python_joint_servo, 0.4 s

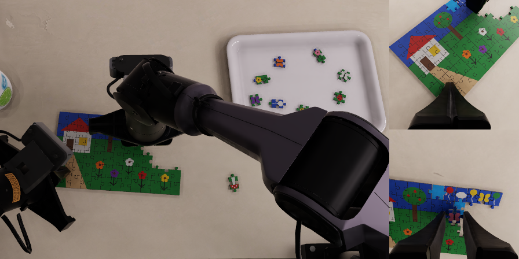R joints 56 122 -74 4 49 47, 213 8 26, -1 0 -100, 8 -100 0, 23. L joints -50 84 -7 1 -14 -1, 150 136 15, 33 -41 -85, -74 -67 3, 0. Camera -6 4 836, 28 -9 -96, 2 -100 9
right.servo_j([0.982, 2.128, -1.290, 0.071, 0.862, 0.824])
right.gripper.move(0.023)
left.servo_j([-0.875, 1.468, -0.130, 0.015, -0.237, -0.012])
left.gripper.move(0.000)

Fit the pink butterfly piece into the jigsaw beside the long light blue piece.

right.servo_j([0.958, 2.124, -1.271, 0.067, 0.850, 0.906])
right.gripper.move(0.017)
left.servo_j([-0.874, 1.476, -0.123, 0.014, -0.218, -0.013])
